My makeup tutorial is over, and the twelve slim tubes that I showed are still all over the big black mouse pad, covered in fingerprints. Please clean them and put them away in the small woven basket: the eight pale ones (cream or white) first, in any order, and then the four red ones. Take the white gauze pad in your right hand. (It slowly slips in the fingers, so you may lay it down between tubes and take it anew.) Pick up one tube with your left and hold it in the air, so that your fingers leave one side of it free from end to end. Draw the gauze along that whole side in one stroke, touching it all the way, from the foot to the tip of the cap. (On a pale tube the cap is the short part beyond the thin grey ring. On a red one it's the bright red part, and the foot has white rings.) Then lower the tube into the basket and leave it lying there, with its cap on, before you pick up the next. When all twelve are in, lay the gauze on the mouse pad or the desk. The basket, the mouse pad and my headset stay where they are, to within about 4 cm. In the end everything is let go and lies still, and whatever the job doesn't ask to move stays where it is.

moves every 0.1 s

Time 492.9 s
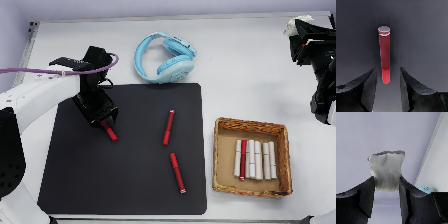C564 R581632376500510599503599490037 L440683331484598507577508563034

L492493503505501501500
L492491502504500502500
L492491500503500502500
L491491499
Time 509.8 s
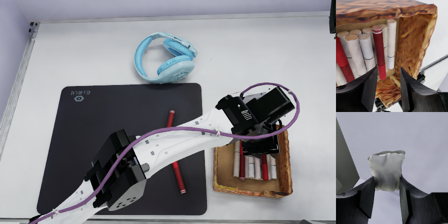C564 R577580353500466594511593534037 L559676308544589511590456496033

L449419495503489502500
L423445490500484514500
L407476489496481524500
L395509487493479532500
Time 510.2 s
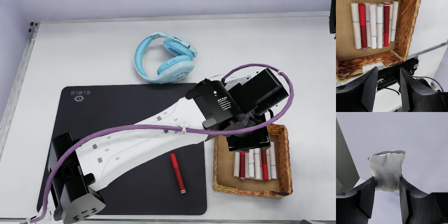C564 R577580353500466594511593534037 L541653304537591519592461505033

L390527487492478535500
L392540486494479535500
L399542486496481532500
L419550488499485524500
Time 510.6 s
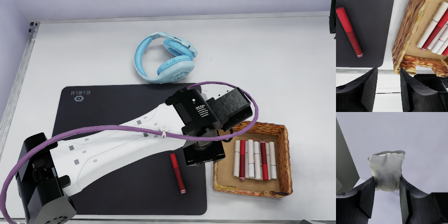C564 R577580353500466594511593534037 L510665299501599516597496522033

L436557491500488518500
L459550497502492510500
L478538503504494503500
L492518508505496498500
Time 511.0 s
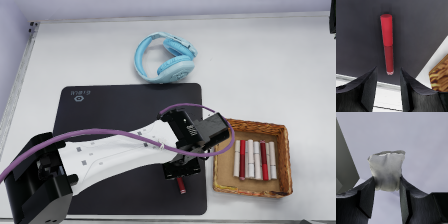C564 R577580353500466594511593534037 L496680295486598513596510527034

L496507508505496497500
L496500507504496498500
L493499505503497499500
L490499504502497500500
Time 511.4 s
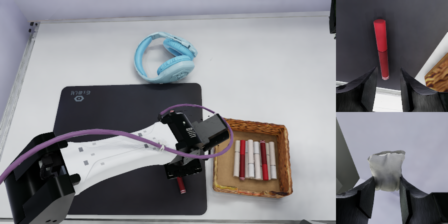C564 R577580353500466594511593534037 L498681296489598516596507528034

L490499503501497501500
L490498502501497501500
L495498502
L496499500
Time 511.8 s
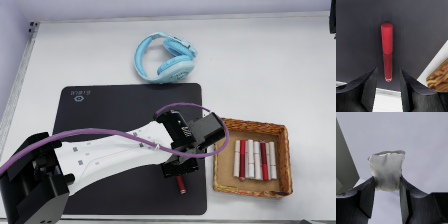C564 R577580353500466594511593534037 L496681297488598517595506531034

hold
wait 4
L499507500
L499513500
L499515500
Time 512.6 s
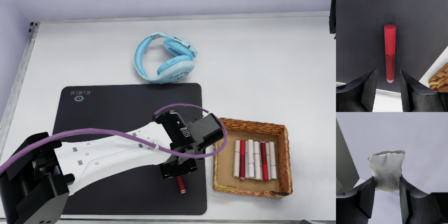C564 R577580353500466594511593534037 L494682297487598516595507531034

L502515501
L504511502
L504508502
L503507502
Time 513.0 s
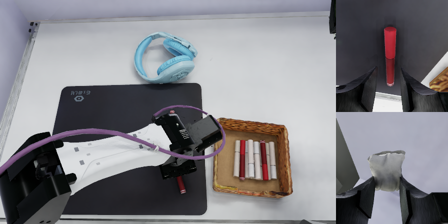C564 R577580353500466594511593534037 L495683297488598517595506531034

L502507501
L502507501
L502507500
L501507500
L501507500
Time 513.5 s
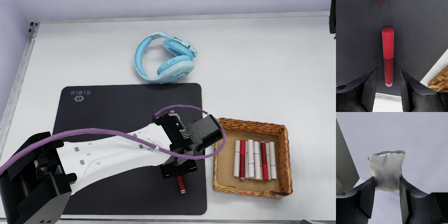C564 R577580353500466594511593534037 L495684297489598517595506531034

L500506499
L500505499
hold
hold
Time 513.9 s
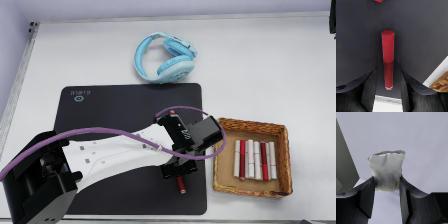C564 R577580353500466594511593534037 L495685297487598517595507531034

hold
hold
R501510507497500501490 L500499499500500500466
R502520514494500501490 L500499499500500500466
R505547530487500502490 L500499500500500500479
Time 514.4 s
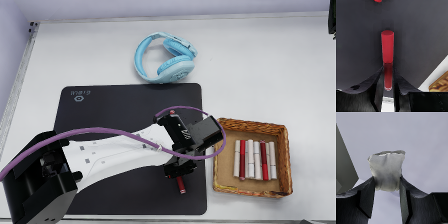C564 R578583355500468595511594531037 L495685297488598517595507531013

R508568542482500503490 L500499499500500500488
R508586547478500504490 L500490500500502500488
R508593545477500504490 L500480500500503499488
R506589536478500504490 L500466505502518493490
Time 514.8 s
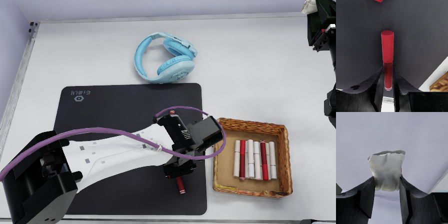C564 R580609369501492600507599508037 L495685297487598516595508530013

R505586529479500504490 L501452510505533486490
R503566519484500503490 L501446518512548480490
R502548512489500502490 L499448521518558477490
R490522505495497501490 L499458524526563479490
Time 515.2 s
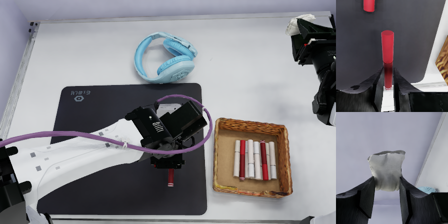C564 R582631375501511599503599489037 L493674302508597525600493493013

R478507502499495500490 L503467526532566481490
R450500499501489500490 L505468530540565484490
R425499497501484500490 L508463533546564485490
R409499491501480500490 L509455536554561487490
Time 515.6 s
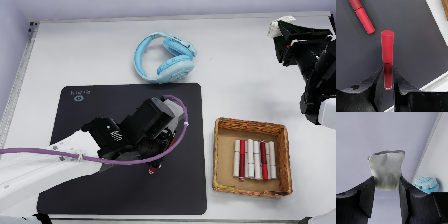C564 R566632375489511599504599489037 L491669308536586537579494439013

R406499486501479500490 L510450537559558488490
R409499480501479501490 L508445535564554491490
R411499476501479501490 L507440532568550493490
R414499470501480501490 L505434527572545496490
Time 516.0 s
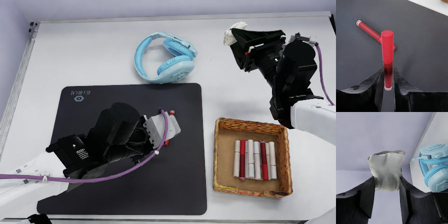C564 R536632370466511593507599490037 L490660314560562550543528414013

R416499466501480501490 L503429522576541498490
R422498463501481501490 L501425515578536501490
R427498461501482501490 L498422509580532502490
R435498460501483501490 L498424502575526503490
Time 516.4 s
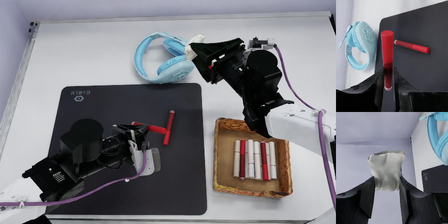C564 R510632359447511584508599492037 L487648315576532557515577437013

R440498460501484501490 L497427496569521503490
R447498461501485501490 L499433491561516502490
R452498461501486501490 L498438488554513502490
R458498463501488501490 L500450490540510499490
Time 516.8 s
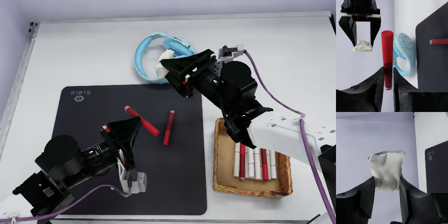C564 R493632348434511574510599493037 L484637312583509555503598479013

R462498465501489501490 L502459493528507498490
R467498468501490501490 L504467494519506496490
R471498470501491501490 L504474494513505496490
R476498474501492501490 L503478495510504496490
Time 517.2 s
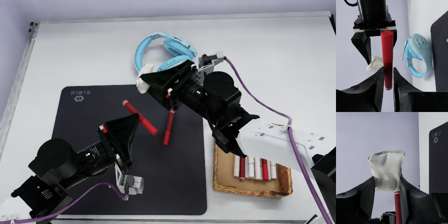C564 R482632338426511566510599494037 L484633311585503553502600492013

R479498476501493501490 L503480495508504496490
R484498481501494501490 L502482496507503496490
R488498485501496501490 L501485497505502497490
R491498488501497501490 L501491498503501498490
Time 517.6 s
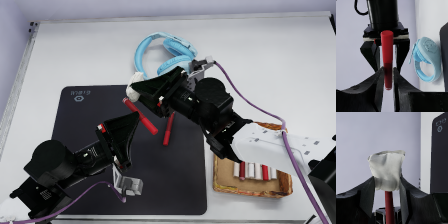C564 R477632333422511562510599495037 L485629310586497551505600499013

R492498490501497501490 L500497500
R494498492
R496498494 L500502501
R497498495 L500503501
R497498495 L500503501
R497498496 L500502501
R497498496 L500502501
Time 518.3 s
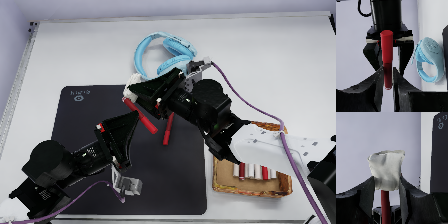C564 R476632332422511561510599495037 L485628309586495550506600500013

R497498496 L500502501
R498499496 L500502501
R498499496 L500502501
R498500496 L500502501
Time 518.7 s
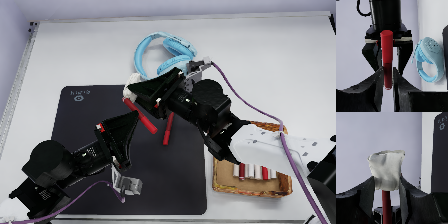C564 R476631332422510561510599496037 L485628309586495551506600500013

R498500496 L500502500
R498501497
R499502497
R499502497
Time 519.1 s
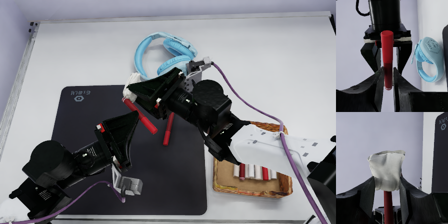C564 R476631332422510561509600496037 L485628310586496551505600500013

R499502497
R499502497
R499503497
R499503497
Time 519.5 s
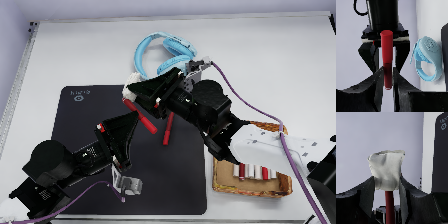C564 R476631332422509561509600497037 L485628310586496551505600499013

R499503498
R499503498
R499503498 L501498500
R500503498 L501498500
R500503498 L501498500
R500503498 L501497500
R500503498 L501497500
R505503492 L501497500
R511503485 L501497500
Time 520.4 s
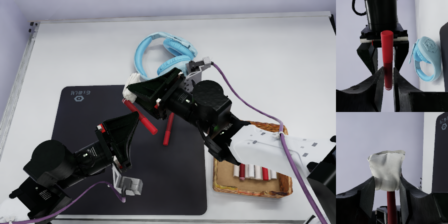C564 R476631331422509561509600497037 L485629310586498551504600498013

R519502477 L501497500
R525498471 L500495500
R526494469 L500494500
R526493469 L500494500503500498490
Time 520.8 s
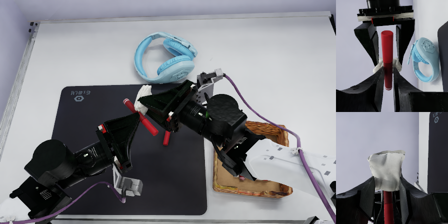C564 R482633324422511561511599495037 L485630309586498550504600497013

R525493469 L499494501503499498490
R526493469 L498494502502498499490
R526495469 L497496502502498499490
R525498469 L496498504501497500490
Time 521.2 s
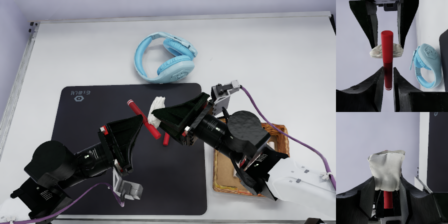C564 R491631314422509561509600497037 L487628307589496545505600498013

R525499470 L492499508500494500490
R525500471 L492500508500494500490
R524501483498501499490 L492501508500494500490
R523501495498503499490 L492501508500494500490
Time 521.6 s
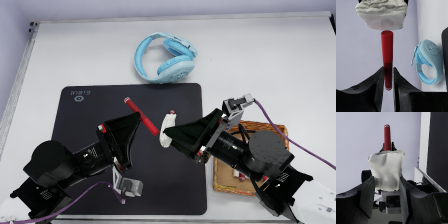C564 R497630303418508557508600498037 L485628310586495551506600499013

R533501534498515499490 L505500508490498498490
R544501565498526498490 L520500508480503495490
R557499590498534499490 L537499513463503491490
R562494599499536499490 L549498517450503487490
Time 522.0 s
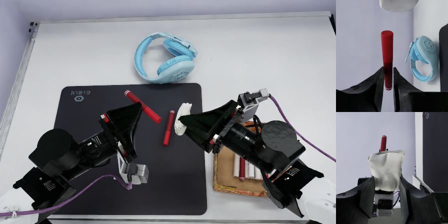C564 R507633315427512567510599493037 L488625316583500555511598484013

R567485599501536500490 L560504513438500484490
R571479597503535501490 L564514510428497483490
R578480591504535501490 L567525502422492484490
R584483587504534501490 L568529494419489486490
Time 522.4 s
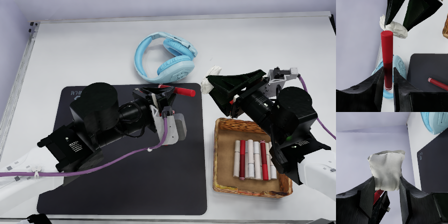C564 R524632339447515584509599488037 L507623327582518555528571435013

R591485580505534501490 L568532483419484487490
R596482576506533501490 L566534476419480489490
R600481569507533500490 L565538467420474492490
R604481564507532500490 L564541461421471495490
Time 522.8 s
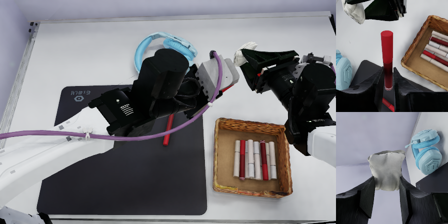C564 R548634358470516594506599485037 L528630329575545549549512414013

R606483555507531499490 L561545455424465498490
R607485549507531499490 L557549450427461501490
R595486537507527499490 L550558446432457505490
R583485529507524499490 L544565445436455509490
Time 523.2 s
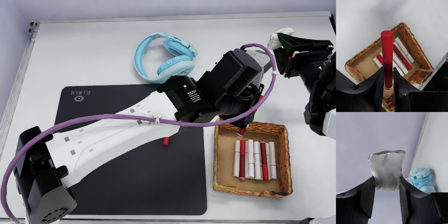C564 R570636369487516598503599484037 L546643323563567539572468438013

R571483521507521498490 L530572449447459513490
R566482518507520498490 L518574455456464516490
R554481514507517498490 L502566463468475516490
R544481511506515498490 L496554470477483514490
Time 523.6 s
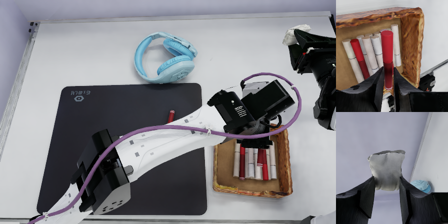C564 R582637372496516599502599484037 L553670312540588524592463485013

R535481508506513498490 L492535477484491510490
R533480508506512498490 L495520481489495507490
R533480508506512498490 L498508482492499504490
R533481508506512498490 L500503483494500502490
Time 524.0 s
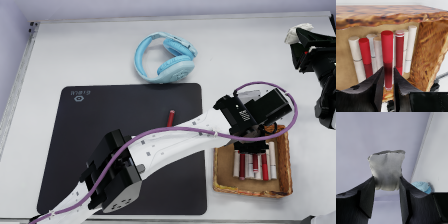C564 R583636373497515599502599485037 L551677311533592521594468494013

R530483506505511498490 L499502483494501502490
R522490504503510499490 L499502483494502502490
R513497502501507500490 L499502482494502502490
R506500501500504500490 L499502482494502502490
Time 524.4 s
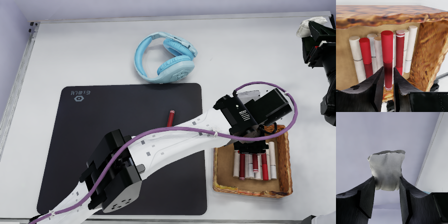C564 R589632374506510599503599489037 L551677311532592521595468495013

R503501501 L499502484494502502490
L500501487495502501490
L501501490497502501490
L501502494
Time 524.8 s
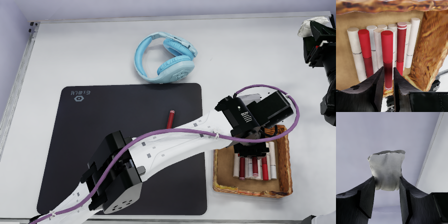C564 R590632374507510599503599489037 L551677308531593517595469495013

L500502498
hold
hold
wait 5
L501499501500500499522
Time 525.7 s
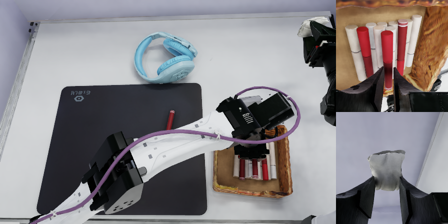C564 R590632374507511599503599489037 L551678307530594516595470495013

L501499501500500499522
L501499501500500499520
hold
hold
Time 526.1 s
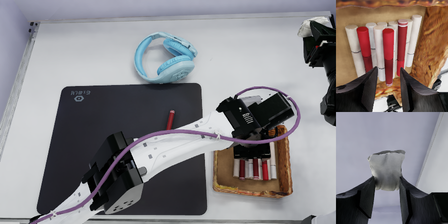C564 R590632374507511599503599489037 L551678307530594516595470495034

hold
hold
L501489501501500498500
L501479501502500496500
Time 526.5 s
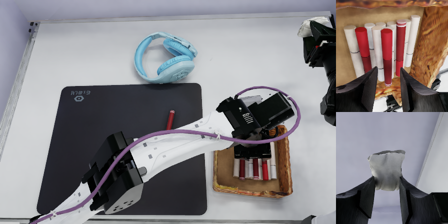C564 R590632374507511599503599489037 L551678307531594516595469495034

L497454505505500493500
L493430509508500489500
L473425523510500493500
L453428536511500498500
L428457548509500509500
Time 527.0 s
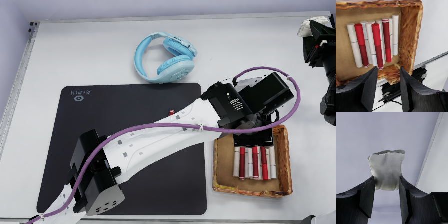C564 R590632374507511599503599489037 L548659313540589523592461492034

L410490552506500519500
L400517545502502527500
L398527536500504530500
L400528527498506529500
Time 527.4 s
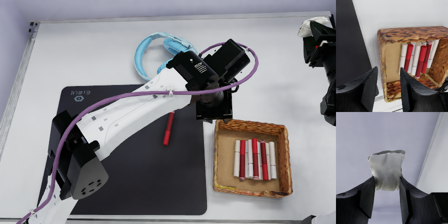C564 R590632374507511599503599489037 L522663329521595525598480494034

L401526522497507527500
L411531515497507524500
L421537510497507520500
L446533503498506514500
